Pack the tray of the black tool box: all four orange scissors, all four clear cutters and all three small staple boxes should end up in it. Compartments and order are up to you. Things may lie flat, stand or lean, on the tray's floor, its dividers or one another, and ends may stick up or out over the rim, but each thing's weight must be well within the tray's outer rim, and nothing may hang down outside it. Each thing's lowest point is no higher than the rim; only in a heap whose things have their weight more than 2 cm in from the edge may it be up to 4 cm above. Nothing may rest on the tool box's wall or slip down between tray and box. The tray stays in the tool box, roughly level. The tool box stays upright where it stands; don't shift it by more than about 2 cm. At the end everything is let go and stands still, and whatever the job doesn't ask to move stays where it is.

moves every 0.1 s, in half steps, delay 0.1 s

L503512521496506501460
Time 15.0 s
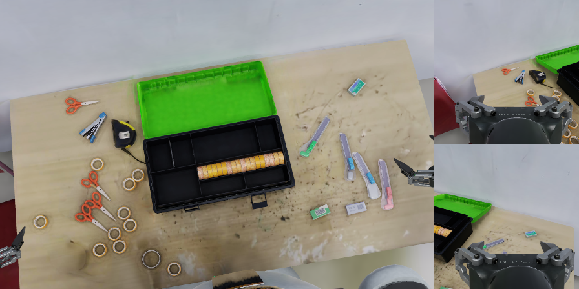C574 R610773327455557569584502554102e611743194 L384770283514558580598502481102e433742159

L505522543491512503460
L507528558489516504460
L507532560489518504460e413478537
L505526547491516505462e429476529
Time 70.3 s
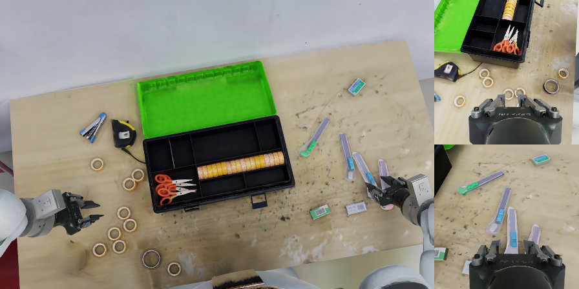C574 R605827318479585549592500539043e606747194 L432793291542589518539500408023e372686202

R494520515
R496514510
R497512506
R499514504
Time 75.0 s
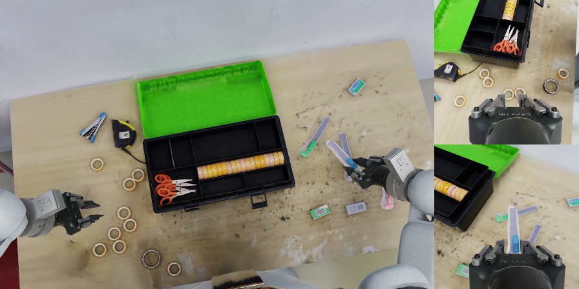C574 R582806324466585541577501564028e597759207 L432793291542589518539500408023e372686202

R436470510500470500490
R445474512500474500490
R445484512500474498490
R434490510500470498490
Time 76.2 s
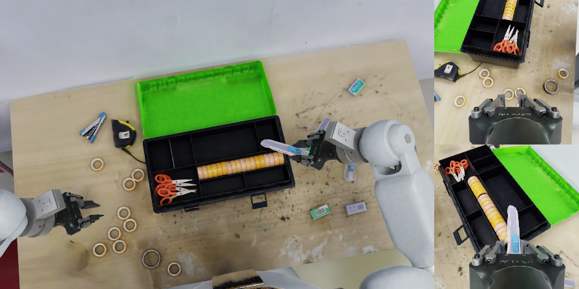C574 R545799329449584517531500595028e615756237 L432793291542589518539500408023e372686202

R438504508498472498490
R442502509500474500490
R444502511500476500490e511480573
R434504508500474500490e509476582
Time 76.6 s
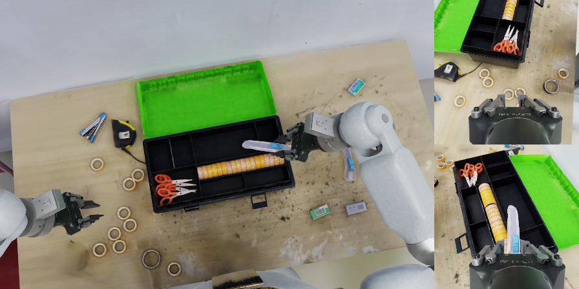C574 R533799331447584507513500599028e615755251 L432793291542589518539500408023e372686202

R446506510501474496490
R442506509500476498490
R431504511500476500490
R428504509500474500490e477480581
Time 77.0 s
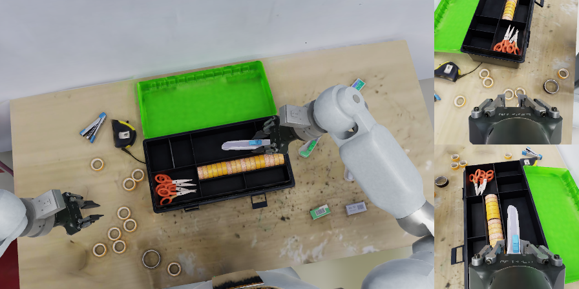C574 R520799333447585497495500600028e613752265 L432793291542589518539500408023e372686202

R458502508500484500490e502470561
R485524508500490498490
R483540503498492498490
R476538498498492498490e490492525
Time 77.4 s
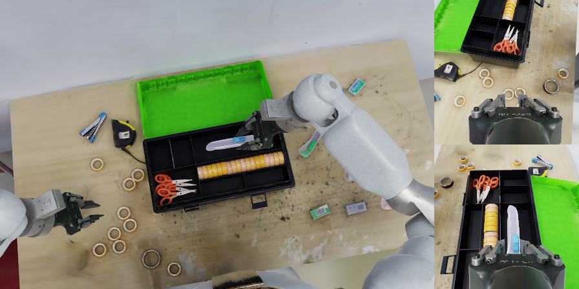C574 R511802335447585492484499599028e610749276 L432793291542589518539500408023e372686202

R480530501500492500490e500484526
R493522503
R502522500
R502520500
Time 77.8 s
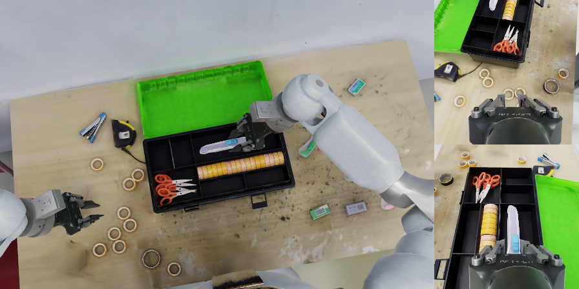C574 R507807335448585489480500598028e609748280 L432793291542589518539500408023e372686202

R500520498e509488509
R501518496e513484510
R508516499
R504516499
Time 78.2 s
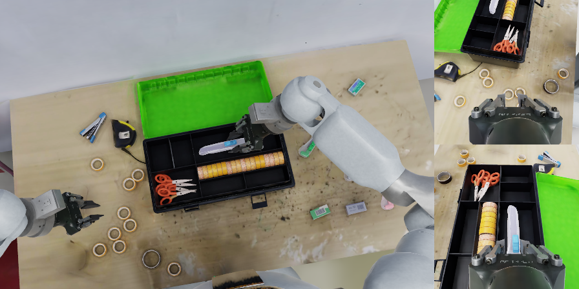C574 R507809335448584489479500598028e610747281 L432793291542589518539500408023e372686202

R502516498
R503514496
R501510496e507492505
R501506496e507490507
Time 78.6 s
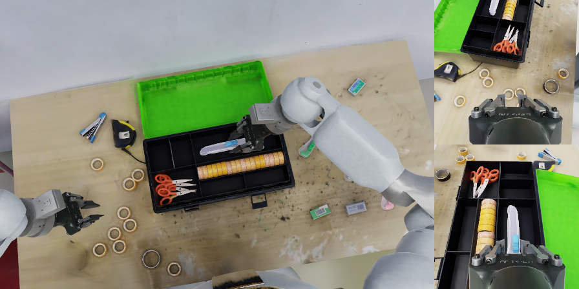C574 R507811335448585490480499598028e610747280 L432793291542589518539500408023e372686202

R506504499
R504504499
R504504499
R504502499
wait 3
R502502500500500500514
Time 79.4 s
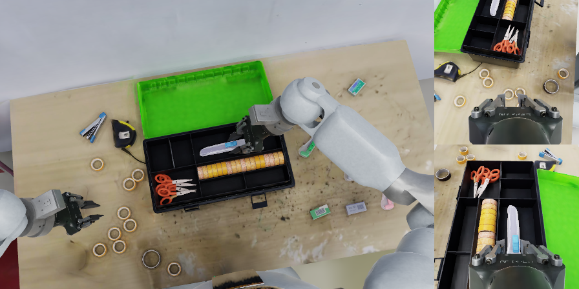C574 R507812335448585489479500598028e611746281 L432793291542589518539500408023e372686202

R500502500500500500507
hold
hold
hold
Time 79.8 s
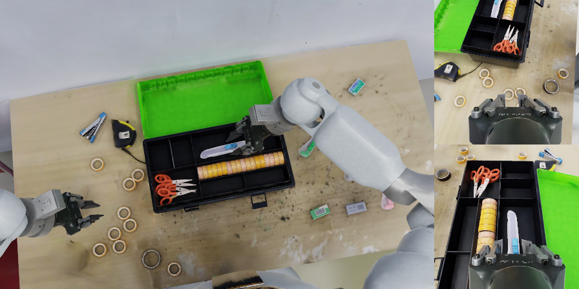C574 R507812335448585489479500598035e611746281 L432793291542589518539500408023e372686202

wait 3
R500476500
R500452500
R524436514500506498500
R547434526502514498500
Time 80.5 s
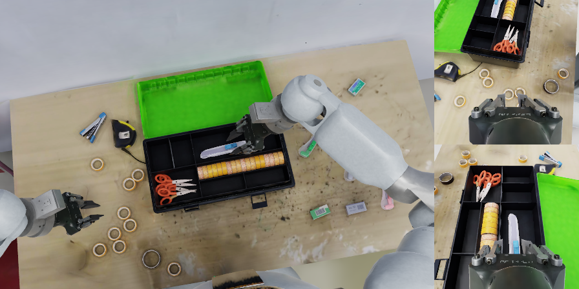C574 R508806335448585489480501598035e612744282 L432793291542589518539500408023e372686202

R563460534502516498500
R566486531500516498500e547468487
R569500527501516496500e543468487
R572502532501516494500
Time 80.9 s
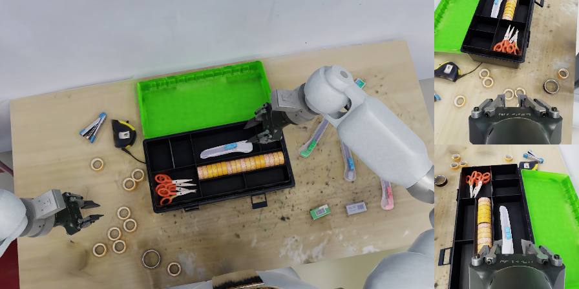C574 R520799341448585495491500600035e620739280 L432793291542589518539500408023e372686202

R566500529500518498500
R568502531500518498500
R570502529499518496500
R570500531499518496500
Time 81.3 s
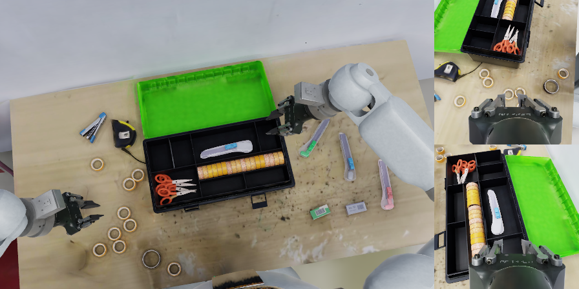C574 R533800347450586501503500600035e626735276 L432793291542589518539500408023e372686202

R570500531501518496500
R570504531501520496500
R570506529499520496500
R568508529498520498500
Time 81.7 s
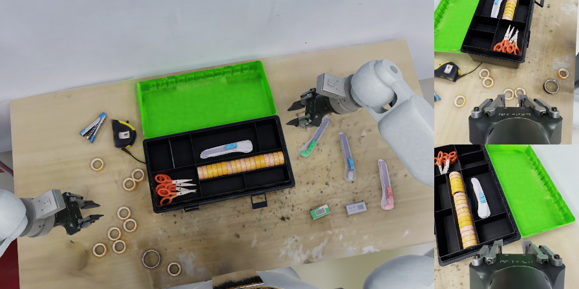C574 R547800353452587508516500599035e631732272 L432793291542589518539500408023e372686202

R568510531500520498500
R570516529499520496500
R569516527499520496500
R568516529498520498500
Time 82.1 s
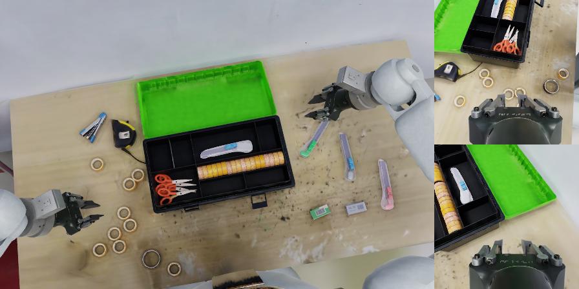C574 R560802359455588514529500596035e633730270 L432793291542589518539500408023e372686202

R568518529498520498500
R568518529499520496500
R569516527499518496500
R568516529498518498500
